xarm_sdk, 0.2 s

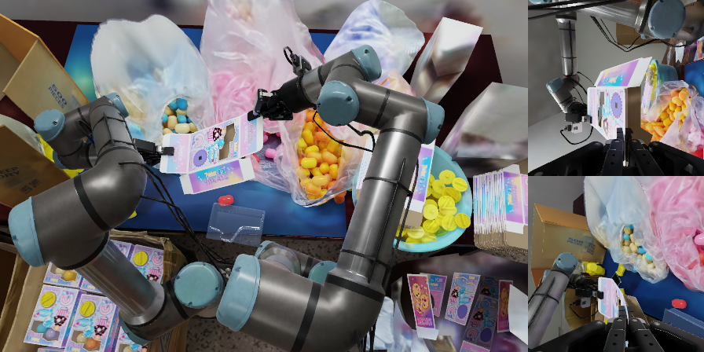R 384 29 409, -1 76 -65, 0 -65 -76, 2. L 343 260 290, 0 -99 12, 0 -12 -99, 4. Camera -103 0 1209, 38 0 -93, 0 -100 0
right.set_servo_cartesian([383.7, 28.9, 408.8, -130.2, 0.1, 0.4])
right.set_gripper_position(16)
left.set_servo_cartesian([342.6, 260.1, 290.0, -83.2, 0.2, 179.8])
left.set_gripper_position(40)

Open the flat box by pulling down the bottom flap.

right.set_servo_cartesian([383.9, 28.7, 408.8, -130.3, 0.0, 0.4])
right.set_gripper_position(9)
left.set_servo_cartesian([341.9, 260.4, 295.6, -83.2, 0.0, 179.7])
left.set_gripper_position(11)
